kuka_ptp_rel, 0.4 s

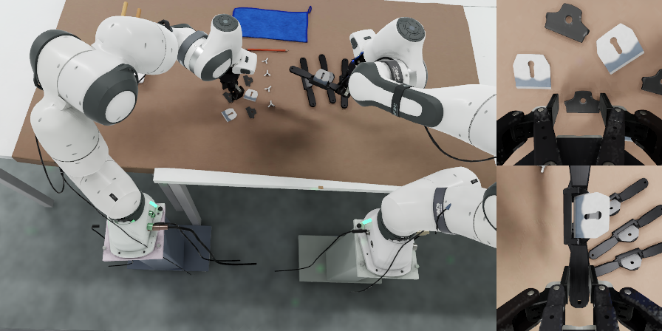R joints 25 -32 -1 -157 10 141 -51, 372 -226 150, 18 22 -96, 92 -37 9, 24. L joints -47 5 5 -136 2 142 13, 416 130 18, 2 1 -100, -77 -64 -2, 53. Camera -299 25 1114, 37 2 -93, 7 -100 1

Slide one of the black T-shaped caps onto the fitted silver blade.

R: GRIP(0.5)
L: PTP_REL {A1 -0.02, A2 0.18, A3 0.02, A4 0.23, A5 -0.27, A6 -0.14, A7 0.31}
